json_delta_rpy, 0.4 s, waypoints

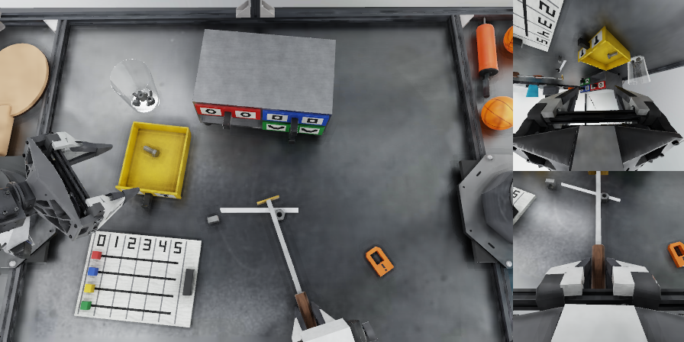R -170 -75 52, 67 19 -72, 31 -95 4, 17. L 40 221 131, 45 -61 -66, 81 58 1, 80. Camera -127 -1 688, 29 1 -96, 0 -100 -1

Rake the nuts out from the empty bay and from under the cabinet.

{"right": {"position": {"x": 89.4, "y": 12.8, "z": 82.3}, "rotation": {"roll": 0.7, "pitch": 0.8, "yaw": 7.9}, "grip": 0.00}, "left": {"position": {"x": -0.2, "y": -0.2, "z": 0.2}, "rotation": {"roll": -0.1, "pitch": 0.1, "yaw": 0.0}, "grip": 0.99}}
